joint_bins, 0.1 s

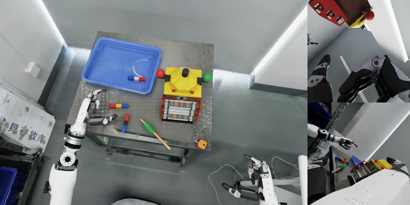R joints 9 -15 -28 -100 -24 -39 40, 324 -275 176, 24 96 15, 72 -28 64, 105, tips -4 64 214, -2 190 204, -15 117 145, -33 120 143, -51 125 142. L joints -5 1 9 -101 -12 -15 -10, 475 180 126, 31 -87 39, 70 49 52, 89, tips 84 73 177, 88 185 183, 74 120 126, 90 120 117, 107 125 111. Camera 220 -48 799, 40 9 -91, 21 -98 0

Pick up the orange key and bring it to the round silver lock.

128 128 128 128 128 128 128 255 128 128 128 128 128 128 128 128 128 128 128 128 128 128 128 127 135 113 116 115 147 125 172 128 130 128 128 126 128 128 128 128 128 128 128 128 128 128
